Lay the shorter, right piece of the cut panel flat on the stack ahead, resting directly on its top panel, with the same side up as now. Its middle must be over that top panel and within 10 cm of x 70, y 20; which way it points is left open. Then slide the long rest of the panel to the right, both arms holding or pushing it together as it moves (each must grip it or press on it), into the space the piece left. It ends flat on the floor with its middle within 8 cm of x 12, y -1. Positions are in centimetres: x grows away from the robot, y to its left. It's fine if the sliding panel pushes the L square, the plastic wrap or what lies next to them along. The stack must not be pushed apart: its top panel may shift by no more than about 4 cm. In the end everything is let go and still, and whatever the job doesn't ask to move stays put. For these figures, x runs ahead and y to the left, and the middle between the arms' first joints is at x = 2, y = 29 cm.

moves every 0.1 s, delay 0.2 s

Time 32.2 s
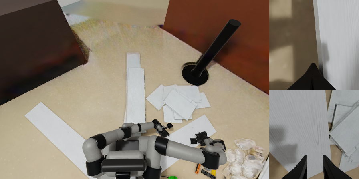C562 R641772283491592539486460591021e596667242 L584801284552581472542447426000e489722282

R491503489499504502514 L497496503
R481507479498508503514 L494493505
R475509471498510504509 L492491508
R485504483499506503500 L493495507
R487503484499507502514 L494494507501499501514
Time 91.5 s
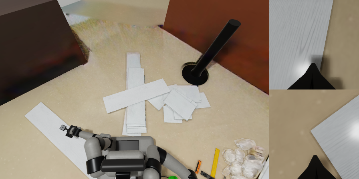C562 R539809129454577455464530588000e589723212 L346815302439574528540498592000e453753267

R471515480499499499500 L503513512499508501500
R471510475497499500500 L502515509499507501500
R472512479 L502515506498506501500
R478521485 L501516503498504501500
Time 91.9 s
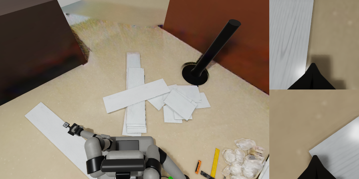C562 R527816123455578456464529589000e582730205 L348820309442573535550498587000e452754266

R484523488e475519491 L499514502
R490517492e481516497 L498510498
R494516499 L496507499
R500519502 L496507499
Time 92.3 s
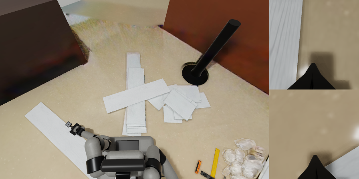C562 R520823116455577455463530588000e573736199 L350827311444574537555499584000e450754264

R503519502 L497509498
R502513501 L497505500
R500510501 L496503500
R501509500 L496502501
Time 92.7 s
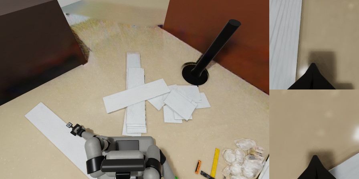C562 R519829117455577456464529588000e569740198 L350831310444574537555500584000e448755264

R503506499 L496501501
R502505499 L496500501
R503505499 L496500502
R503506500 L496501502
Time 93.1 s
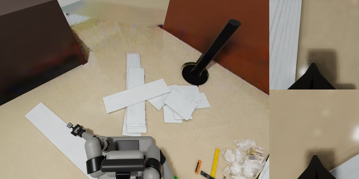C562 R518832117454577456464529589000e567741198 L350833310444574537555500584000e447755264

R502505499 L496501501
R502504500 L498500500
R502503500 L499501498
R502502500 L500501498
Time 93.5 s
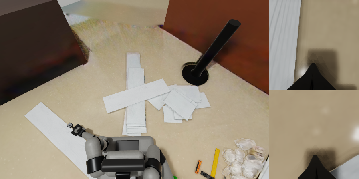C562 R518833117454578456464529589000e566742197 L349834310443574537555500584000e446754264

R502502500e498503504
R503502500
R503502501
R503502502
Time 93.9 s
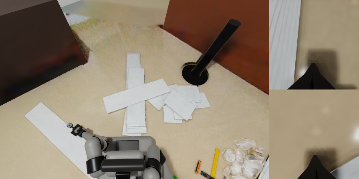C562 R518833117455577455463529588000e565742198 L349834310443573537555500584000e445754264

R502501501
R502501500
hold
hold
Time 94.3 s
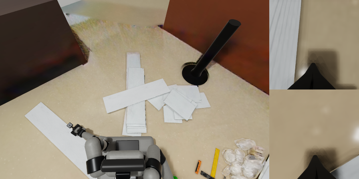C562 R518834117455577455463529588000e565742198 L349834310443573537554500584000e445754264

hold
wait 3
R499501500 L500502500
R500503500 L500504500
L500503500
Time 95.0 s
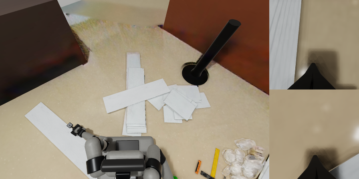C562 R519834117455577455463529588000e565742198 L349834310443573537554500584000e445754264

L501503499
R500500500 L500500500500500500500
L500500500
hold
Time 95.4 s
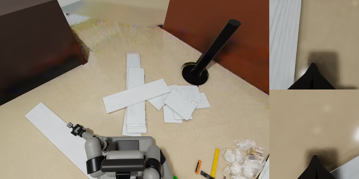C562 R519834117455577455463530588000e565743198 L349834311442572537554501584000e445754264

hold
R502499501 L499500496500499498500
R506499503 L497500493
R507499506 L495499491500498498500
R510500508 L494500490
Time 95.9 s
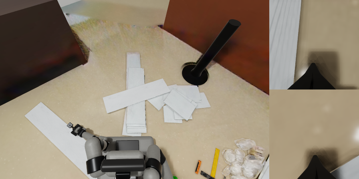C562 R519834117454577455463530588000e565743198 L349834310442573537554501584000e445754264

R511500507500501499500 L492500489500498499500
R512501506499503499500 L492500488500497500500
R514500505499505499500 L493500487501497500500
R517501506499506498500 L494501486501497499500
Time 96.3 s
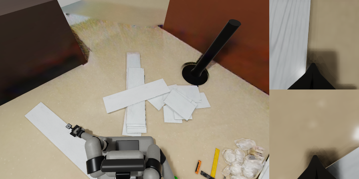C562 R521834119454577456465530589000e567742200 L347834308442573535553500585000e445754263

R520502507499507498500 L492501482500496499500
R523502508499507497500 L490502477499495500500
R526503509500507496500 L489502476499495500500
R526504509500508496500 L489501476499495500500
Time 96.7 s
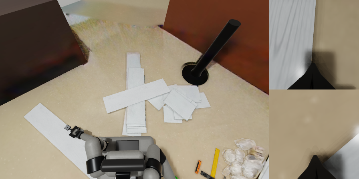C562 R523833122449576459474532591000e569741200 L345834305441573535550499587000e444754263

R526504510500508496500 L489501476499495500500
R526505512500507496500 L489501477499495499500
R526505513500507496500 L490502476499495499500
R525506513500508496500 L490502476499495500500
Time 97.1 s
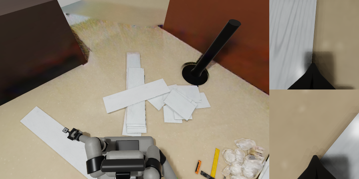C562 R529832124446576464486534593000e572738199 L342833299439573532545498589000e443755262

R524506514500508496500 L490502476499495500500
R523506514500508496500 L490502476498495500500
R523506515500508496500 L490502474498495500500
R522506515500508496500 L491502474499495500500
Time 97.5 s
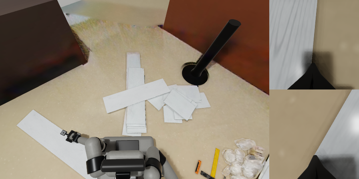C562 R535832127444576468497537593000e575736198 L339834293438573529541498591000e442755261

R522506516500508497500 L491502474499494500500
R522506516501508497500 L492502475499495499500
R518506512501505497500 L494502481498496499500
R516506511501504496500 L495502483499497500500
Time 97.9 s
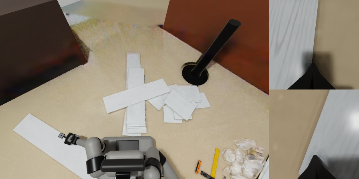C562 R539832131441576473508539592000e576735198 L336834286437573526536498593000e440755259

R515506511501504496500 L495502484499497500500
R516506512501504497500 L495502482499496499500
R516506511501503497500 L495502482499496499500
R515506511501503497500 L496501484499497500500
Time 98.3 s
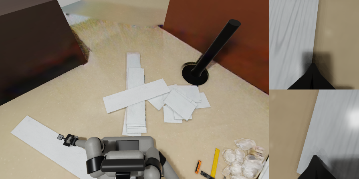C562 R542832133440577476515539591000e577735198 L335834283436573524534498594000e439755259

R514506511501503497500 L497501486499497500500
R515506511501503497500 L496502485499497500500
R514506510501503497500 L496502485499497500500
R512506509501502497500 L497502487
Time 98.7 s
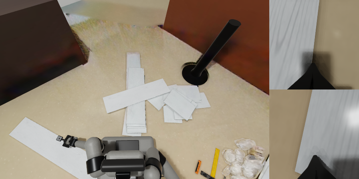C562 R543832134440577478518540590000e577735198 L334834281436573523532498595000e439755258

R511506507 L498501489
R510506507 L499501491
R510506507 L499501491
R509506507 L499501491
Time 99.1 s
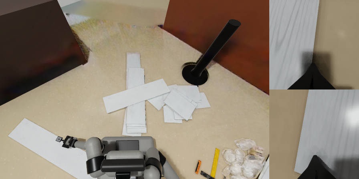C562 R544832135440577480521540589000e577735198 L333834279435573522531498595000e438755258

R509506507 L499501491
R509506507 L499501492
R508506507 L499501495
R507506506 L499500497
R507506506
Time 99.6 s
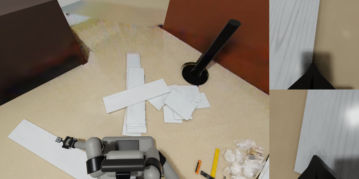C562 R545832135440577479521540589000e577735198 L333834277435573521530499595000e438755258

R507506506
R507506507
R507506507
R507506507
R507506506
R507506506
R507506507
R506506506
R507506506
R505497503498505496500
R503488499496510494500
R498488492494513494500
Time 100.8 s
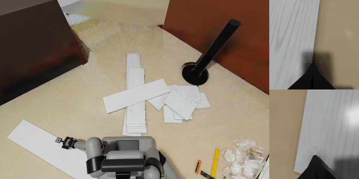C562 R545832135441578480523540588000e577735198 L333834277435573521529499596000e438755257

R489490482492515496500
R480492478491517496500
R474494479491517496500
R476495480491517497500
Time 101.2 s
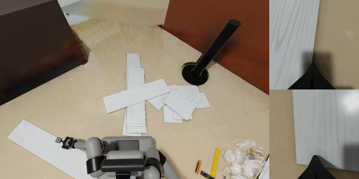C562 R548831134447583484544543579000e577734198 L333834277435573521529499596000e438755257

R478494479491517497500
R478495479490516497500
R476498480491516498500
R481504487495510500500e468515491
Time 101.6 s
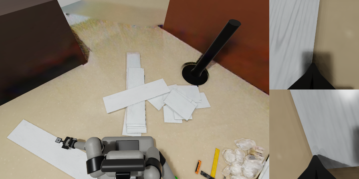C562 R544831128452587487565545561000e569738194 L333834277435573521529499596000e438755257

R484507491497504502500
R487507499499502503500
R489502501500501504500e486509501
R500500500500500500500
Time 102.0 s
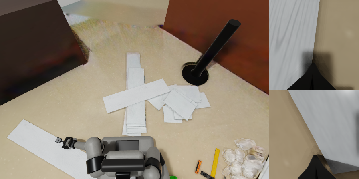C562 R541835124454588488574546550000e560743192 L333834277435573521529499596000e438755257

R500500500500500500500
hold
R498499499
R498500499
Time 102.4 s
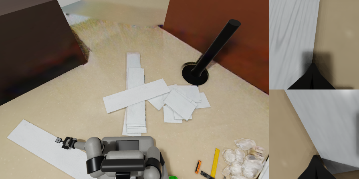C562 R542835124454588488573546550000e557744192 L333834277435573521529499596000e438755257

R498500499e505496498
R497499499e505496499
R497499499
hold
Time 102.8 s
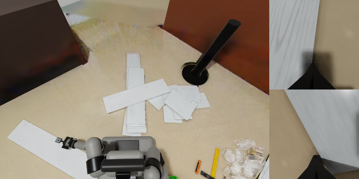C562 R542835124453588488574546550000e558744192 L333834277435573521529499596000e438755257

R497500499
R498499499
hold
hold
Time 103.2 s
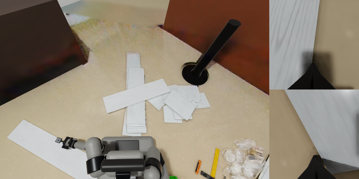C562 R542835124454588488573546550000e558744192 L333834277435573521529499596000e438755257

R495499502499500502500
R492498505499500503500
R491499509
R494499510e503501509
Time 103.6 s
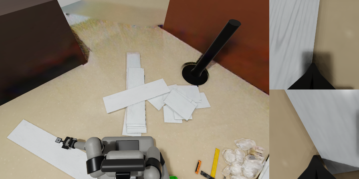C562 R541835125453587487573547549000e559744193 L333834277435573521529499596000e438755257

R500500510501501501500e500502507 L499500497
R504501510502502500500 L498500494500499500500
R506501510503504500500 L497500490500497500500
R510502513503506500500 L495500486500497500500
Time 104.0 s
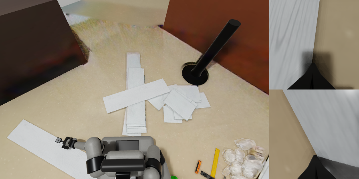C562 R539834127451586486572549549000e561744196 L333834277435573521529499596000e438755257

R514502516504506500500 L495500483499496500500
R516503518504507499500 L494500482499496500500
R518504519504507498500 L494500481499496500500
R519503519504507497500e500501502 L494500480499496500500
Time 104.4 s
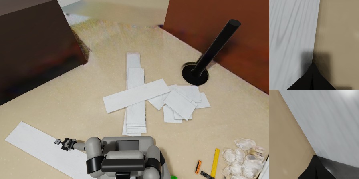C562 R541834129449586491574549546000e561743195 L332834274435573519527498596000e438755257

R519503521505506497500e500501503 L494500480499496501500
R517503520504505498500 L494500480499496501500
R513502519504506499500 L494500480499496500500
R514502521505507499500 L494500479499496500500
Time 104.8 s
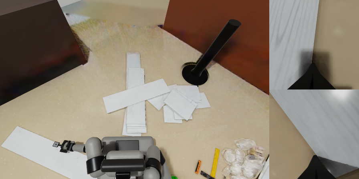C562 R547834135450587498579546541000e562743195 L330834268434573516522498598000e436755256

R515502520504505499500 L494499478499496501500
R513501518503502499500 L495500479499496501500
R513500519503500499500 L495500481499496500500
R514501520503499498500 L495500480499495500500
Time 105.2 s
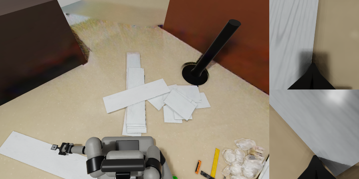C562 R551835141451587504581544537000e565742196 L328834262433573513518498598000e435755254

R514501520503499498500e507500513 L495500479499495500500
R514502520503499498500e505501513 L495500479498496501500
R515503521504498498500 L495500480498496501500
R514502521504499498500 L495500478499496500500
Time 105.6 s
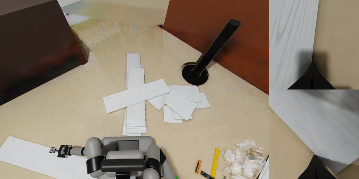C562 R555834146451587504581543540000e569740201 L326834256433574510513498599000e433755253

R513502523504499498500 L496500477499495500500
R512501521503499499500 L496500477499495500500
R511501519503498499500 L496500480499496500500
R510500519503498499500 L496500481499496500500
